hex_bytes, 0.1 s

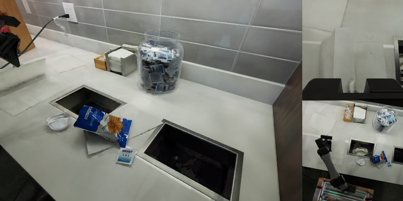R -573 274 599, 26 85 46, 87 -1 -49, 7. Camera 410, 2 60 80, 100 -3 0

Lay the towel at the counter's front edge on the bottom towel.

78C8C58987F67F17FFFFF
